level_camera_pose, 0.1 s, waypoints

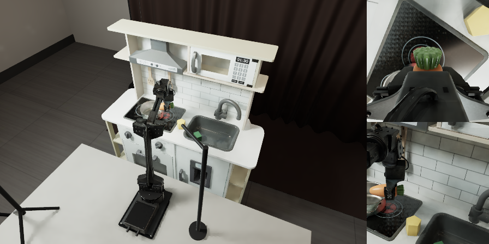R -84 729 888, -2 98 21, 14 21 -97, 35. Camera 818, 0 68 73, 100 0 0
R479682472498598521514521403035

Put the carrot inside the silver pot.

R471683475500597523510523403023
